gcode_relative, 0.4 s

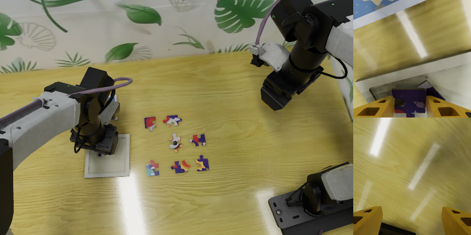R 233 -294 142, 0 0 -100, 43 -90 -1, 55. L 272 136 17, -1 1 -100, -49 -87 0, 29. Camera -14 23 753, 38 -11 -92, -28 -96 0

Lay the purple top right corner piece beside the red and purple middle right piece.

T1 G91 G1 X0.0 Y0.0 Z0.0 A0.0 B0.0 C0.0 S56.2
T2 G91 G1 X13.4 Y-7.6 Z31.7 A-1.9 B-2.6 C0.0 S25.8
